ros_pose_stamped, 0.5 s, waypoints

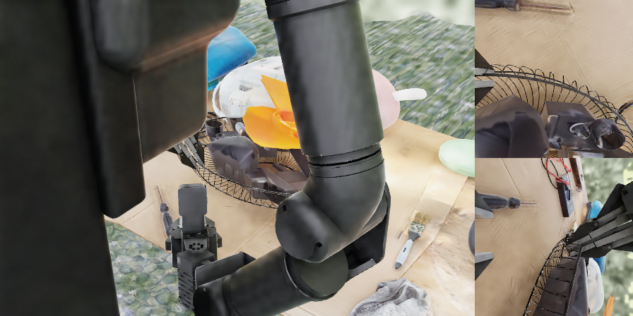R 120 46 41, 68 66 -31, 70 -72 -1, 35. L 205 111 118, 38 -19 -91, 80 -42 42, 5. Camera -496 -546 756, 65 52 -55, 62 -79 0
right_pose: {position: {x: 0.1197, y: 0.0460, z: 0.0408}, orientation: {x: -0.752, y: -0.301, z: -0.542, w: 0.224}}
right_gripper: {position: 0.0354}
left_pose: {position: {x: 0.2054, y: 0.1115, z: 0.1178}, orientation: {x: 0.836, y: 0.505, z: 0.114, w: 0.184}}
left_gripper: {position: 0.0052}

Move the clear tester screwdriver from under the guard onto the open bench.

right_pose: {position: {x: 0.1435, y: -0.0026, z: 0.0390}, orientation: {x: -0.786, y: -0.206, z: -0.562, w: 0.152}}
right_gripper: {position: 0.0419}
left_pose: {position: {x: 0.2054, y: 0.1112, z: 0.1179}, orientation: {x: 0.836, y: 0.504, z: 0.114, w: 0.184}}
left_gripper: {position: 0.0000}
